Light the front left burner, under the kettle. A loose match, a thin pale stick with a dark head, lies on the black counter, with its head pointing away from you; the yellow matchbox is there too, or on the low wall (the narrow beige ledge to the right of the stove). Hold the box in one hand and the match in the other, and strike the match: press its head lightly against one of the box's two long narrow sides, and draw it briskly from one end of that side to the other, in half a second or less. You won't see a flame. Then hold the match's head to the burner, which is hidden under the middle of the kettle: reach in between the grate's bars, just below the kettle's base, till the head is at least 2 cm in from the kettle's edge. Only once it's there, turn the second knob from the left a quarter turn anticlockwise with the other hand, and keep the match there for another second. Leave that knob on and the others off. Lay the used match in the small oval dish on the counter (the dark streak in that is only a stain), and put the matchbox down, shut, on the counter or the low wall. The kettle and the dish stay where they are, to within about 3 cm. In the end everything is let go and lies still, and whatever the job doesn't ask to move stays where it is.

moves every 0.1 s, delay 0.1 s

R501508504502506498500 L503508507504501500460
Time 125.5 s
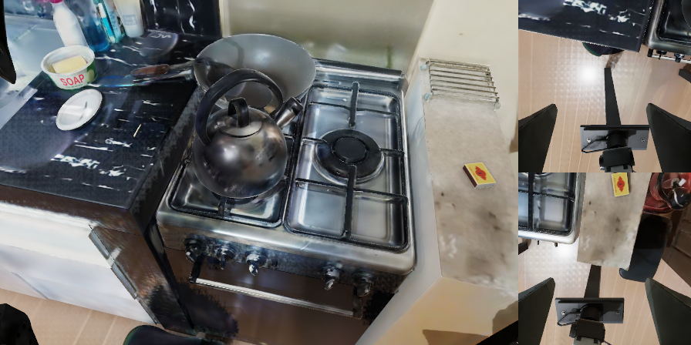C551 R590563332501588548600503494087 L412565343502589546600500496087

R502516509504511496500 L506516513508501499460
R503522509505517495500 L508521515512501498460
R503523508506522494500 L513519513515502498476
R505522507507525494500 L516517513516503497484
R506522507508527494500 L517518514515504496500
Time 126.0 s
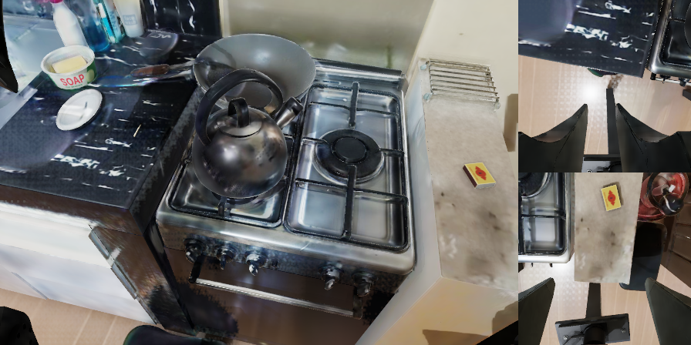C551 R590572337513584552598497482087 L413575351502581558600501495025

R508522508508528493500 L517520515514504496500
R509521508508528493500 L517521515514504496500
R509521508509528493500 L517521514515504496500
R510520508510529492500 L517520514515503496500
R510519508510529492500 L517520514514504496500
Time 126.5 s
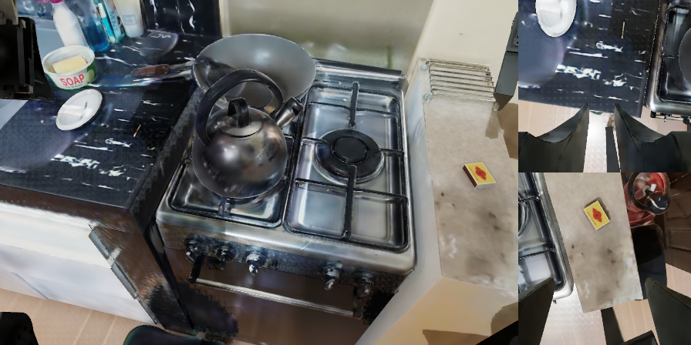C551 R591583343535577552589490455087 L417586360506566575600500492024

R511519509511529492500 L517520515514504496500
R511522510511529492500 L516521515514504496500
R510524510510528491500 L516521515514504496500
R510523511510528491500 L516521515514504496500
R510521512511528491500 L517524516513504496500
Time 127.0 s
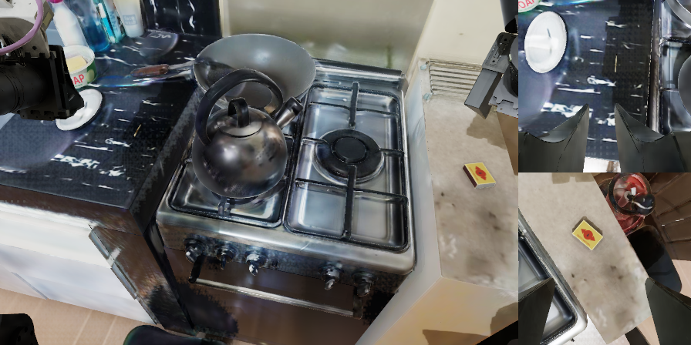C551 R593593347558568545570487429087 L421595369510545589599500489024

R510521512513528490500 L517530516511504497500
R509521513514527490500 L516534515510505497500
R509521513514527490500 L515533515510504497500
R509520514515527490500 L515533515509504497500
R509518518517526489500 L515534515508504497500
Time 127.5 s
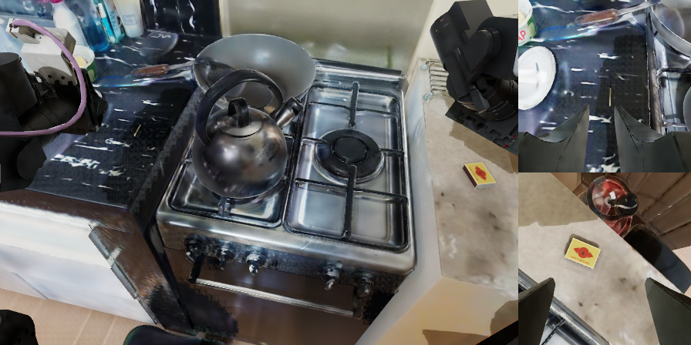C551 R595606350577558528544484411087 L426605378514523596599501485024

R508515523520525489500 L514535515507504497500
R508515522519522490500 L512535512504504498500
R508514520519518492500 L511532508501503498500
R508511518517513493500 L509525506501503499500
R506503514514509494500 L508514504501503499500
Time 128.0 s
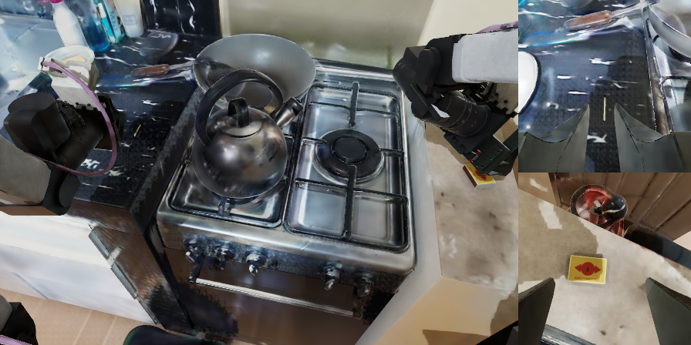C551 R598618355587547511518490402087 L429617384517512598599501483024

R507501511510505495500 L506512504
R508502510508503496500 L506508504
R508504508506502497500 L506508505
R509506503503502497500 L506506505
R510508499500502496500 L506504506
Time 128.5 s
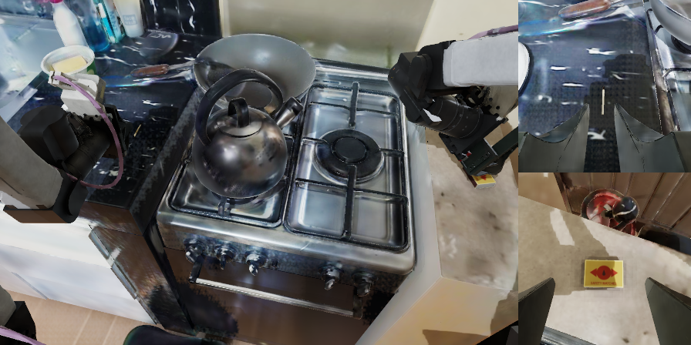C551 R598621358589545512513499401087 L429624385517513598599501483024

R511510498499502496500 L506502507502502499500
R511510498499502496500 L507502508502502499500
R511508498499501497500 L506500508502502499500
R510505498499501497500 L506496509503502499500
R509502497498501496500 L506493509504502499500
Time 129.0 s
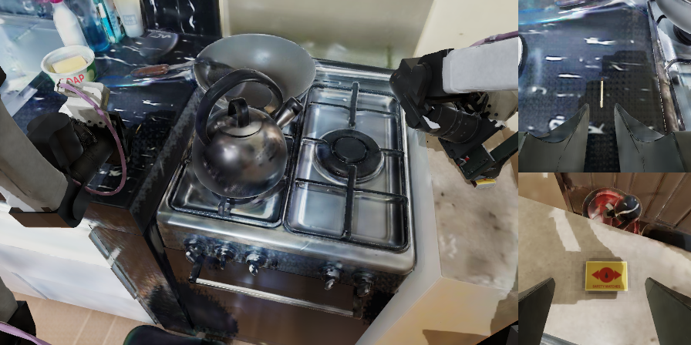C551 R600624359589545511512501401087 L430628384517515597598500483024

R508501497498501496500 L506492509504502499500
R507501498499501497500 L505492508503502499500
R507501498499501497500 L505492508503502499500
R507501498499501497500 L506492508503502499500
R507501498499501497500 L506491508503502499500
R507501498499501497500 L505491508503502499500
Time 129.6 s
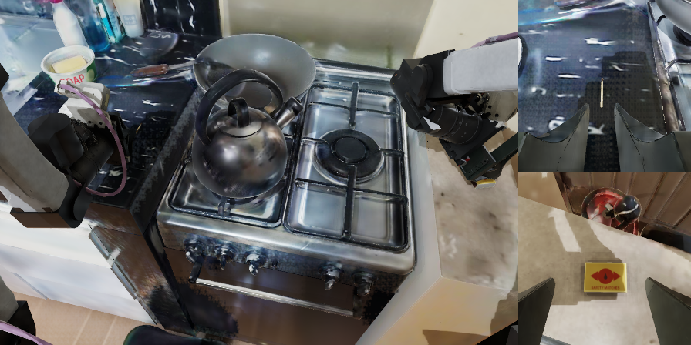C551 R600624359589545511512500401087 L430628385517514597598500483024

R506501498499501497500 L505491508503502499500
R506500498499501497500 L506491508503502499500
R505501498499501497500 L506492508503502499500
R505501498499501497500 L505491508503502499500
R505501498 L505492508503502499500
R505500499 L506491508503502500500
R505500499 L505491508503502500500
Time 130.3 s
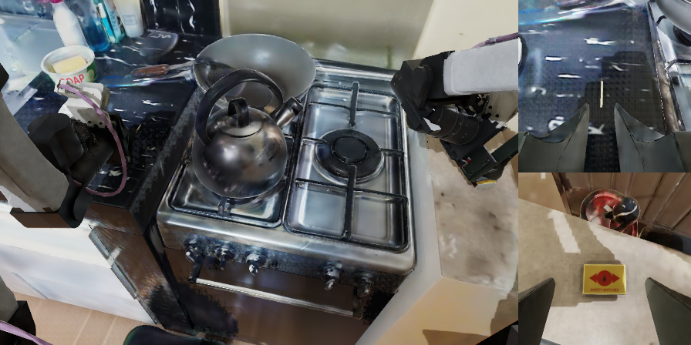C551 R600624358589544511512500401087 L430628385517514597598500483024

R505500499 L505492508503502500500
R505500499 L505491508503502499500
R505500499 L505492508503502499500
R504500499 L505491508503502500500
R502499499 L505491508503502500500
L505491508503502500500
L505491508503502499500
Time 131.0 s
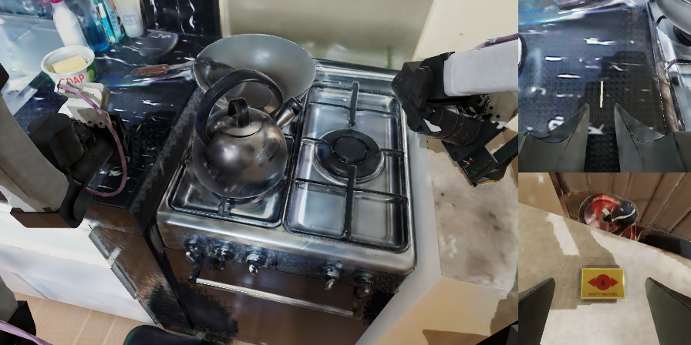C551 R602624358590542510512499401087 L430628385517514597598500483024

L505491508503502499500
L505493506503502500500
L505495505
L505495505
L504495505
L504495505
R502507499 L504499509
R505513498 L503504514
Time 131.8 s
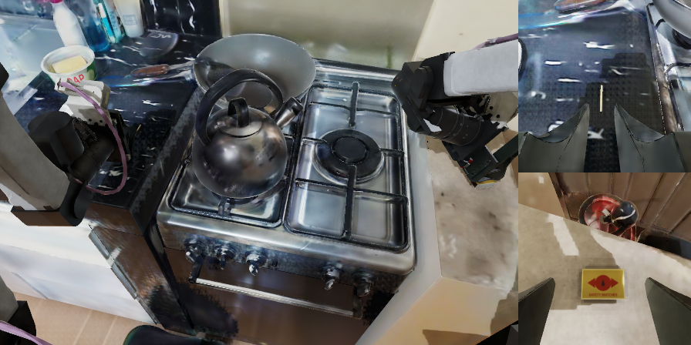C551 R602624358590542510511499401087 L430627386517513598598500482024

R505512497 L503504512
R504513497 L503506510
R503513498 L502504509
R502514498 L502505509
R502511497497499500500 L502504507
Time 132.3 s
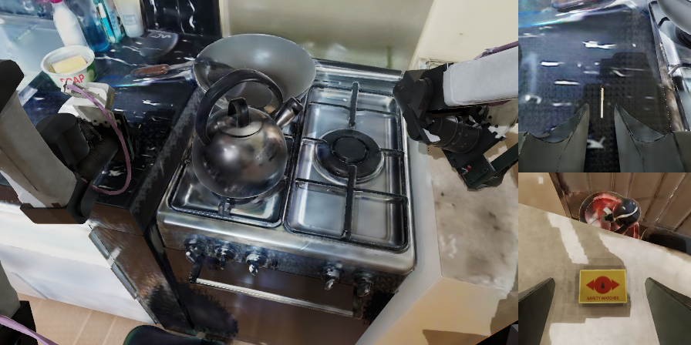C551 R603629358590542510510502401087 L430631389518513598598500482024

R501510498 L502503506
R501509499 L502502506
R501511499 L502504505
R501511499 L502505505
R501510498 L502504504
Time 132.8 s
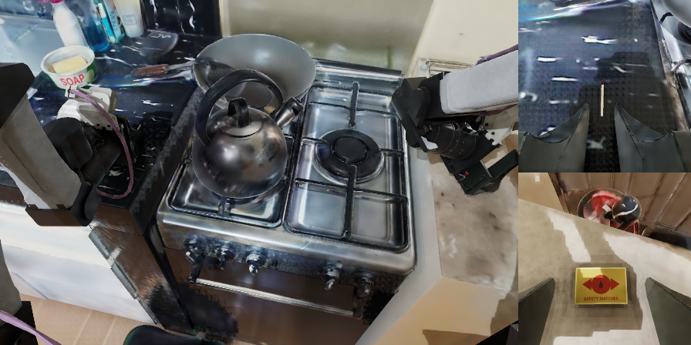C551 R603633358590542510510501401087 L430633389518512598598500482024

R501506498 L501504503
R501504498 L501504502
R501502499 L501504502
R501502499 L501504502
R501502499 L501504502
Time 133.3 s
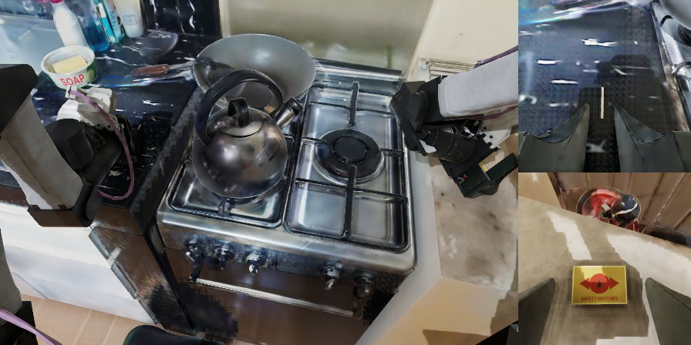C551 R603634357590542510511501401087 L430633390518511598598500482024

R501502499 L501504501
R501502500 L501504499
R500502500 L501503499
L500503499
L500503499
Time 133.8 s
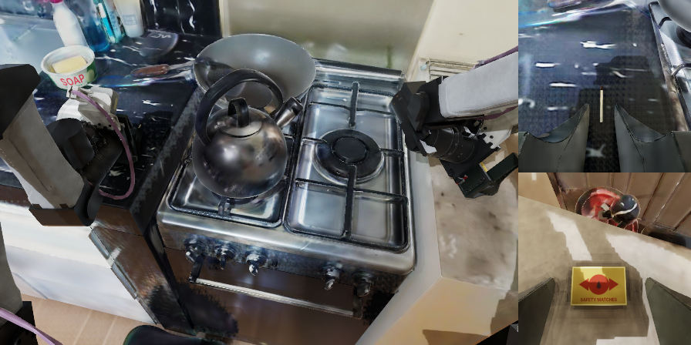C551 R603634357590542510511500401087 L431633391519510598598500481024

L500503499
L500503499
L500503499
L500503499
L500503499
L500503499
R500500500500500500460 L500502499499500500476
R500500500500500500460 L500501499499500500476
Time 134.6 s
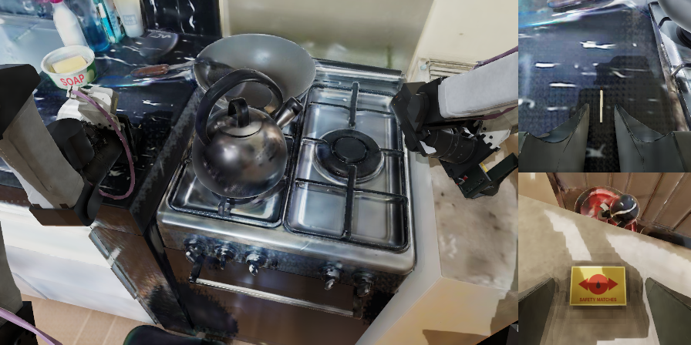C551 R603634357590542510511499401078 L431633391520510598598500480017

R500500500500500500473 L499499500500499500490
R500500500500500500492 L498497501501498500500
R500500500500500500492 L497497501
R500500500500500500492 L497498501
L498498501
L497498501
L497498501
L498497501
L498498501
L497497501
L498498501
L498497501
L498498501
L498497501
L498497501
R500485500 L498493501
R500470500 L498488501
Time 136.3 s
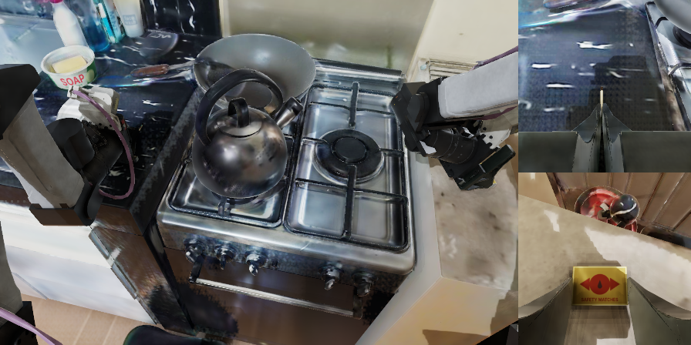C551 R603634357590542510511499401051 L431633391521510597598500479001

R499468502 L498488501
R489455504506494501490 L498477501
R479446501507487502490 L497466500
R470452492505481502490 L494459497503501502499
R462467487502476501490 L491454494506504503499
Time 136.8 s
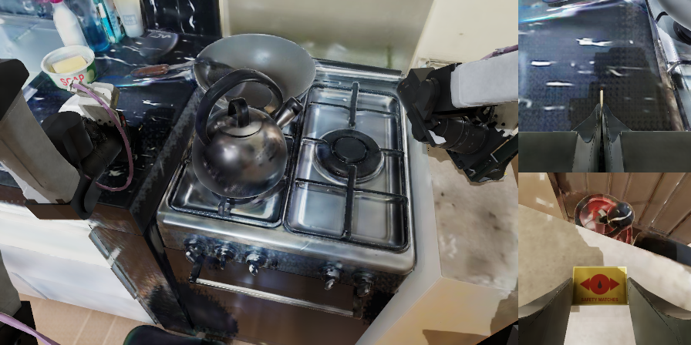C551 R602623355590542515517499401051 L431632390521516597598499479001

R462482482497474500490 L489456490507508504499
R464489480494473499490 L485463487506510504499
R465488481494473499490 L487470486505511505499
R465487482495472499490 L490473485505513505499
R466488483496472499490 L492474485506513506499
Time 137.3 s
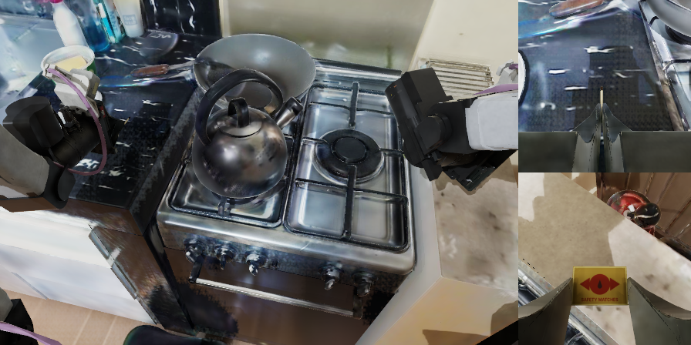C551 R588617349580541544548503412051 L427624387529517594596501471001

R466489483496472499490 L492475485506513506499
R466491483495472498490 L492475484506513506499
R466492484496472499490 L492476484506513506499
R466492484497471499490 L492475485507513506499
R465492484497471499490 L492475486507514507499
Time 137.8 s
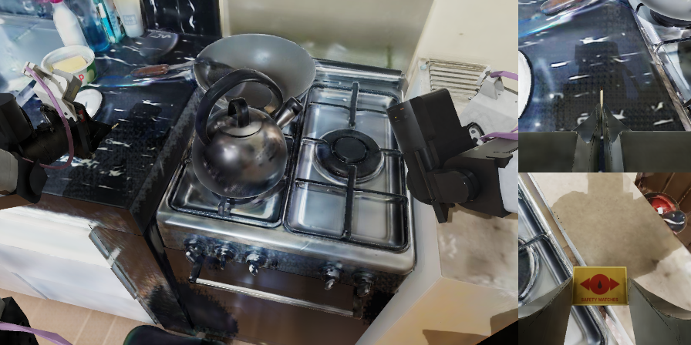C551 R576613343561541568574501433051 L422623381542520589590502457001

R464492485497471499490 L492475487508514507499
R464493485498471500490 L491471490510513508499
R464493485498471500490 L490468492511513508499
R463493485498471500490 L488466494512513508499
R462494485499470500490 L487465495512513509499
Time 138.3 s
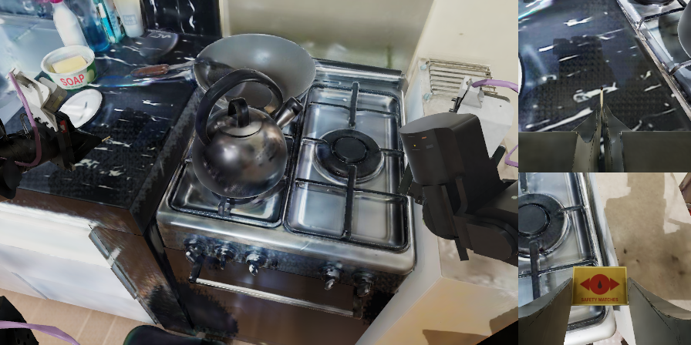C551 R564610337535542584592499462051 L419623374554525580583501444001

R462494484499470501490 L488466494512514509499
R461494482499470501490 L488466494513514510499
R460493482499470501490 L486465495515514510499
R459495481498469500490 L486466496516514511499
R459496480498469500490 L485466497516514511499
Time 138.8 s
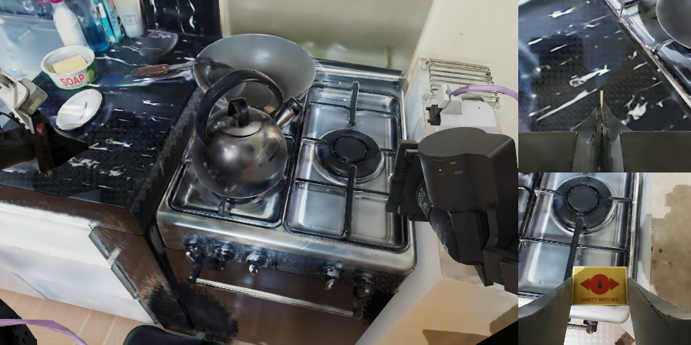C551 R551607332505541591600500494051 L416622368565529570573499432001

R456496479498469500490 L485466497517513512499
R453496478499469500490 L483467499519513513499
R450495478499469500490 L483470499519513513499
R449493478500470501490 L481474501519513513499
R460491484500477502490 L484481505519510512499
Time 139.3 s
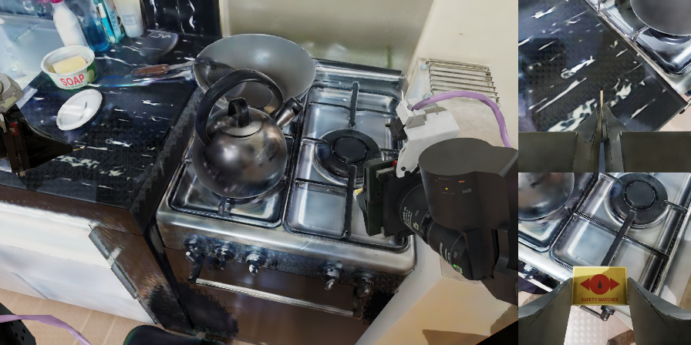C551 R536606326474543587596499529051 L412616362575531559562499422001

R459489486501479503490 L484484506519509512499
R453485487501479504490 L486484502515509510499
R452483486502479505490 L485485503514508509499
R450482488502480505490 L487493504514506509499
R449481488502480505490 L492499502510504508499
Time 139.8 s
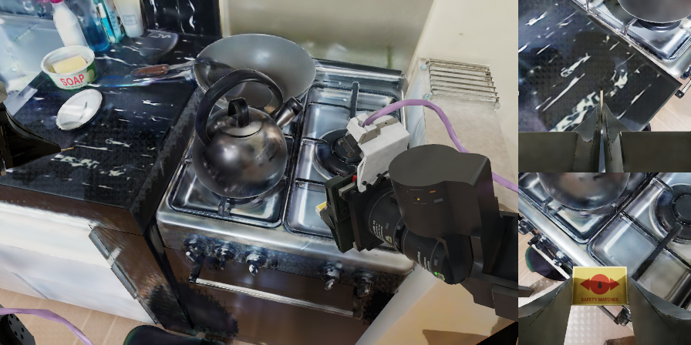C551 R522607322456545578586498550051 L409614360580532552553506415001

R447480489502481505490 L496503499505502506499
R446481490502482506490 L498504497502501504499
R445482491502483506490 L500507494499501503499
R447483491502484506490 L502509492498501502499
R447483492502485506490 L503510491497501501499
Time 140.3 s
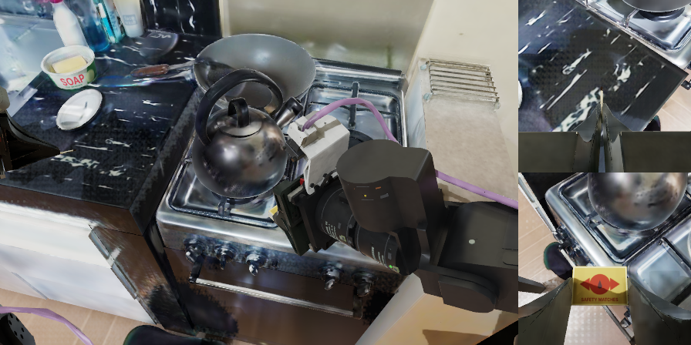C551 R505606321442543569576499565050 L409616359580534550549511414001

R446483493502486506490 L504510490497501501499
R447484493502487505490 L504509491497501501499
R447484493502487505490 L504506493
R446483494502487506490 L503503495
R446483495502487506490 L502501496
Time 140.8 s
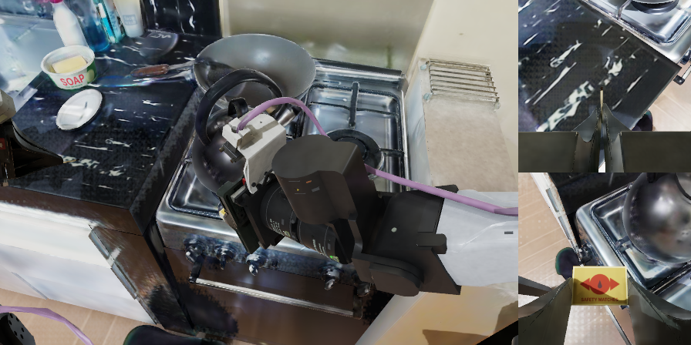C551 R487606322433540563568499573050 L409620357580536548549507413001

R446484496502488506490 L502500496
R446485497502488506490 L502500496
R448485497502488506490 L502500497
R448486498502489506490 L502500497
R447486500502489506490 L502500497
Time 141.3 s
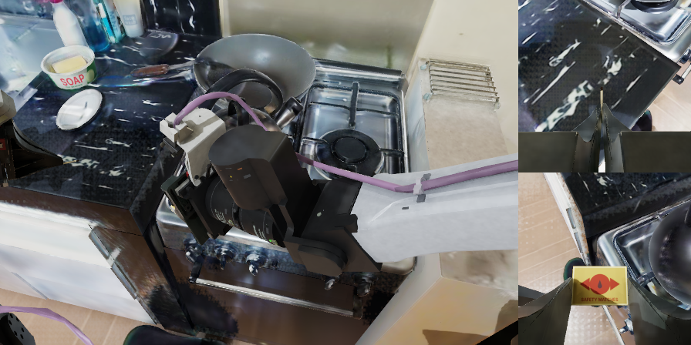C551 R469607325427537557561499579050 L409620357580537548549507413001

R448487500502489506490 L502500497
R449488502502490506490 L502500497
R449488505502491506490 L502500497
R450488506502491506490 L502500497
R452489508501492506490 L502500497
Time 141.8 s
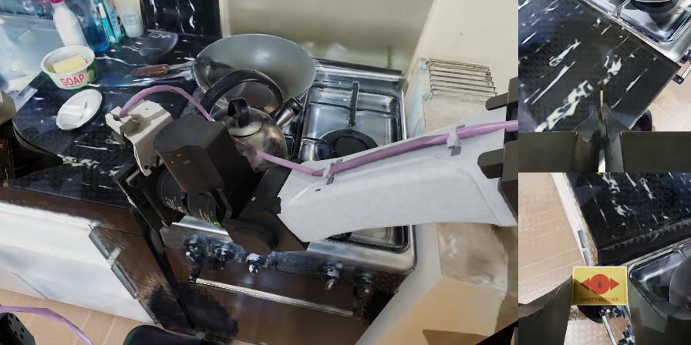C551 R452609331423534553556499583050 L409620357580537548549506413001

R454490511501493505490 L502499497
R456490512501493505490 L501498499
R457492514501494504490 L500497500
R458494517501495504490 L500497500
R460494520501496504490 L500497500
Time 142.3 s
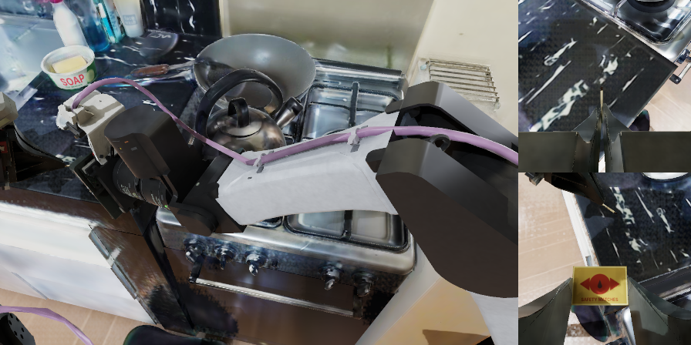C551 R435610338419531550553500585050 L410621356580537547549506413001

R462497520501496504490 L500497501
R463500519501496504490 L499496501
R466502517501495504490 L499496501
R475499510500495504490 L499496501
R482501504500496503490 L499496501
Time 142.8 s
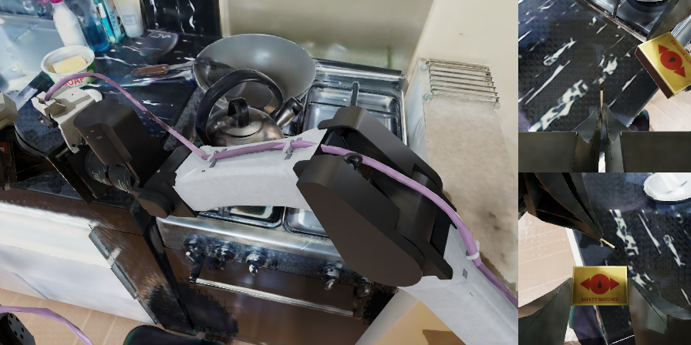C551 R421615347419529550552500585050 L410621356580537547549505413001

R486502501500496503490 L499496501
R487503500500496503490 L500496501
R488504500500496503490 L500496501
R488501500500496503490 L499496501
R489496500501496504490 L499496501
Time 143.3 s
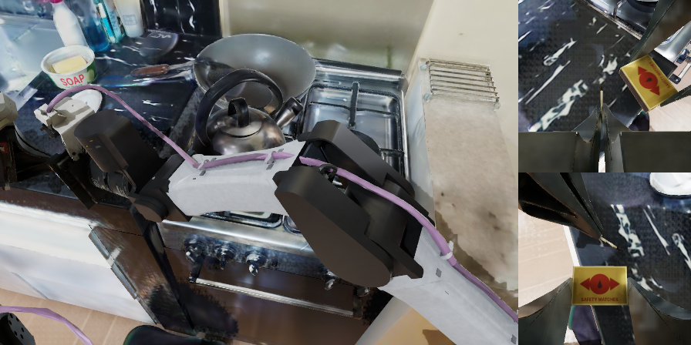C551 R419622349419530550552500585050 L410621356580537547549506413001

R489493500501496504490 L499496501
R489493500501497504490 L499496501
R489495501501497504490 L499496501
R490495500501497503490 L499496501
R492493499500497503490 L500496501
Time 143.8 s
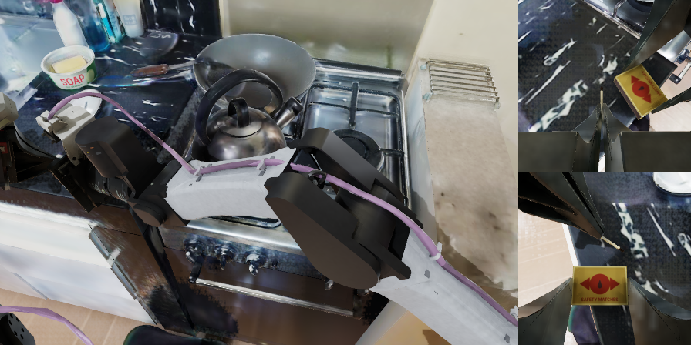C551 R417625350418529549552500586050 L410621356580537547548506413001

R492489499500497503490 L500496501
R493487499501497504490 L500496501
R493488499501497503490 L499496501
R494489499500497503490 L499496501
R494490498500497503490 L499496501
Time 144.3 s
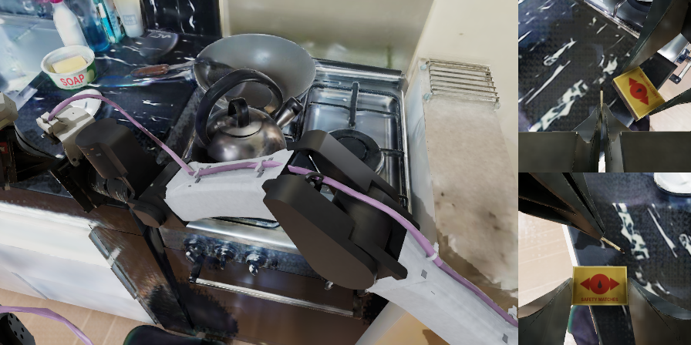C551 R417625350418529549552500586050 L410621356580537547548506413001

R494490498500497503490 L500496501
R494490498500497503490 L500496501
R494490498500497503490 L499496501
R494490498500497503490 L499496501
R494490498500497502490 L499496501
R494490498500497503490 L499496501
R494491499500497502490 L499496501
R495493499500497502490 L500496501
R496493499500497502490 L500496501
R496494499 L499496501
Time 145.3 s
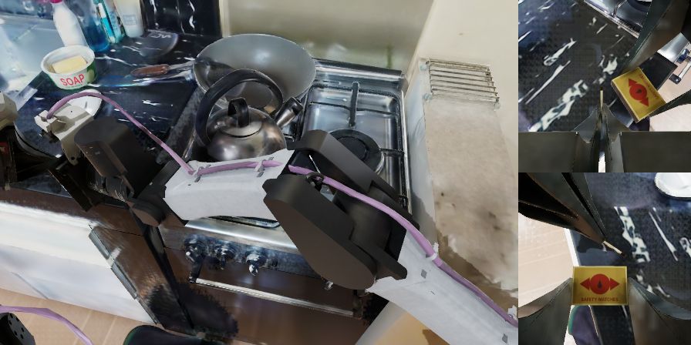C551 R416624350417528549551500586050 L410621356580537547548506413001

R496494499 L499496501
R496494498 L499496501
R496494498 L499496501
R496494498 L500496501
R496494498 L500496501
R496494498 L500496501
R496494499 L499496501
R498496500 L499496501
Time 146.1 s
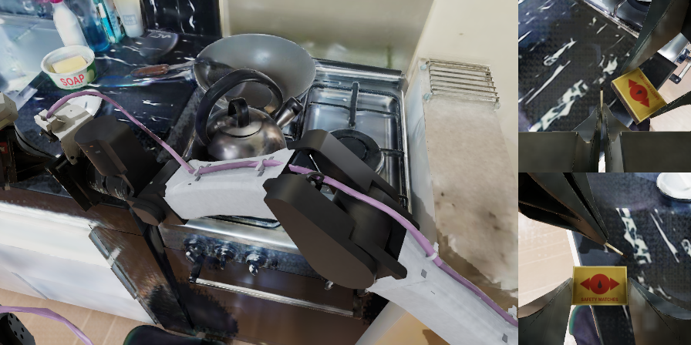C551 R416624350416527548550501587050 L410621356580537547548506413001

L499496501
L499496501
L500496501
R503500505500501500490 L501496499500500500499
R505500509500502500490 L502496498499500500499
R506500511 L502496497499500499499
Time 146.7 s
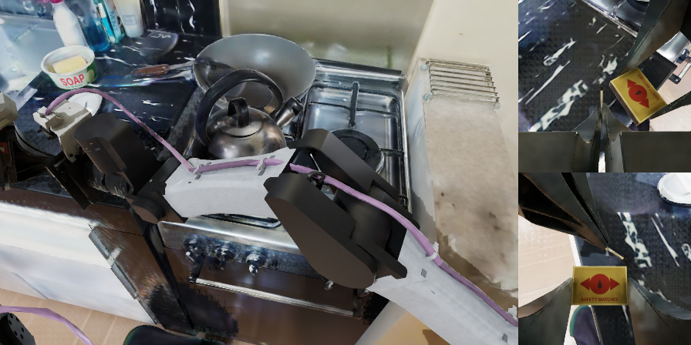C551 R415623350416527547549501587050 L410621356580537547548505413001

R506501510 L501496497
R502501503 L501496497499499499499
R498501496 L502496498
R495501491 L503496497498500499499
R494501489 L503495497
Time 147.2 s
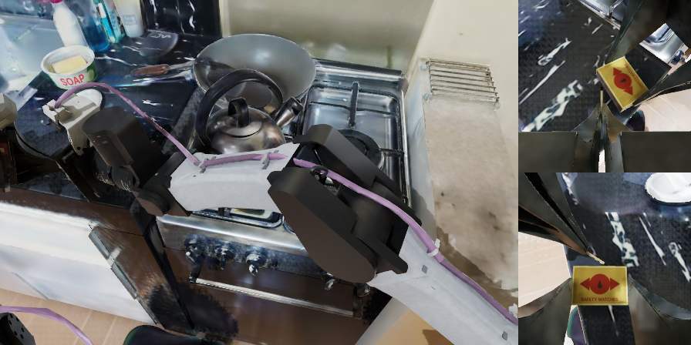C551 R417623353417527549551501586050 L411621355581537546548503413001

R494500490500499500490 L501495498
R495500492 L501495498
R495500491 L501495498
R495500492 L501494498
R496500492 L501494498
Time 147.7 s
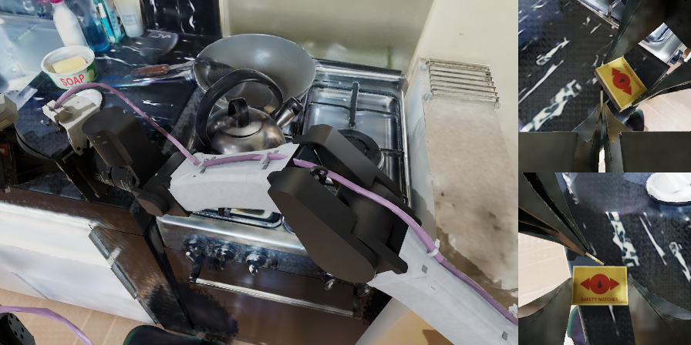C551 R417623353417527549551501586050 L411621354581537546548503412001

R496500492 L501494499
R496500492 L502494499
R496500492 L502494499
R496500492 L501494499
R496500492 L501494499
R496500493 L501494499
R496500494 L501494499
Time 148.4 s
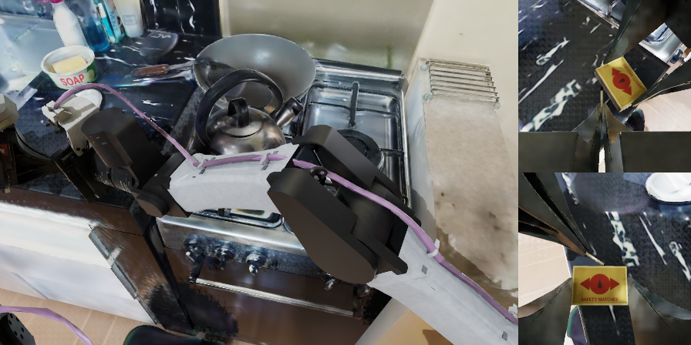C551 R417623353417527549551501586050 L411621354581537545548503412001

R497500495 L501494499
R497499495 L501494499
R497499496 L501494500
R498499496 L501494500
R498499496 L501494500
R498499496 L501494500
R498499496 L501494500
R498499496 L501494500
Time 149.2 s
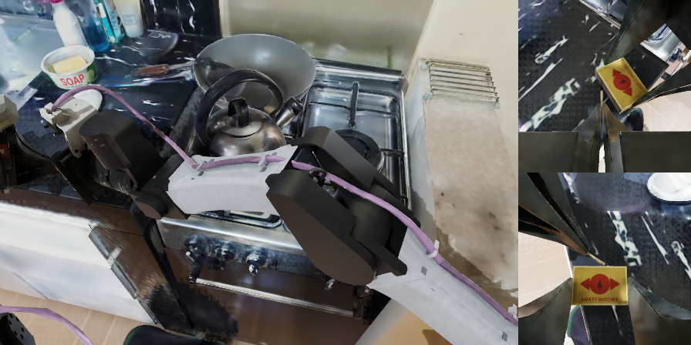C551 R417623352417527549551501586050 L411621354581538545548502412001

R498499497 L501494501
R499499498 L501495501
R499499498 L501495501
R499499498 L501495501
R499499498 L501495501
R499500498 L501495501
L501495501
L501495501
L501496501
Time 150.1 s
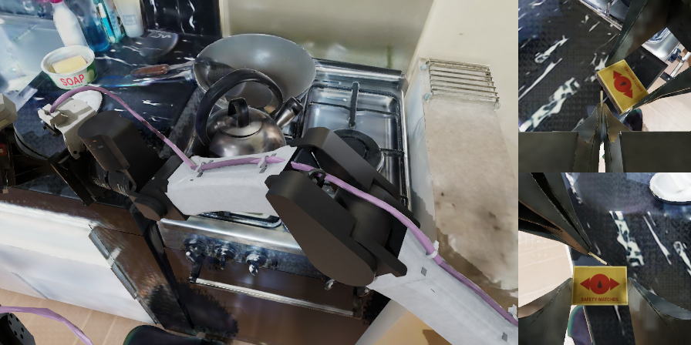C551 R416623352417527549551501586050 L411620354581538545548502412001

L501497502
L501498502
L501498502
L501498502
L501498502
L501498502
L501499501
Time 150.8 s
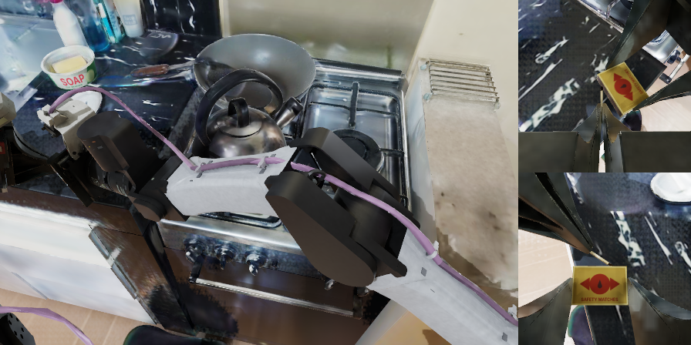C551 R416623351417527549551501586050 L411620354581537546549501413001

hold
hold
hold
hold
hold
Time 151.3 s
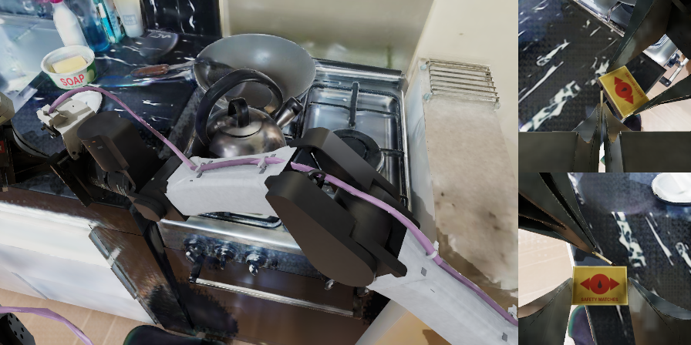C551 R416623351417527548550501586050 L411619354581536546549501413001

L497502503502500502500
L496502506504500503500
R500500501 L496502505504500503499
R500501499 L497502503502500503500
R500501498 L497503501
R499501498500500499490 L498503500
R499501498 L498503500
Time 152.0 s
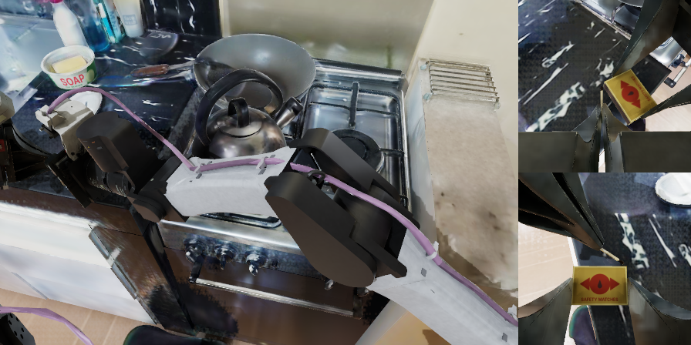C551 R415623350416526547549501587050 L411619355581536547550503413001

L499503498499501501499
R501501501 L500503497
R501501502 L500503497498501501499
R501501502 L500503497498501501499
R502501502 L500503498
